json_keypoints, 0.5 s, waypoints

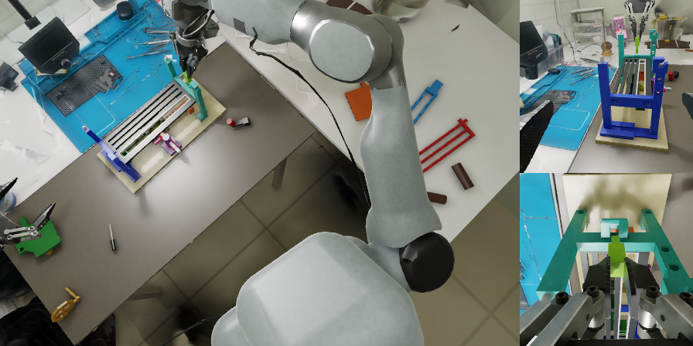R 617 -91 163, -5 26 -96, -98 -21 -1, 14. L 526 329 212, 41 -89 -17, -91 -42 0, 100. Camera 98 34 1074, 22 -14 -96, -55 -84 0
{"right": {"points": [622.4, -122.4, 278.8, 633.2, -87.8, 163.2, 600.3, -95.0, 162.8]}, "left": {"points": [476.0, 436.5, 232.6, 471.5, 304.0, 212.7, 579.9, 354.3, 212.3]}}

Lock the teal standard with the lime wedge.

{"right": {"points": [625.2, -122.2, 272.7, 629.3, -88.7, 157.1, 609.8, -92.9, 156.9]}, "left": {"points": [475.6, 436.7, 232.9, 470.9, 304.0, 213.0, 580.1, 354.8, 212.5]}}
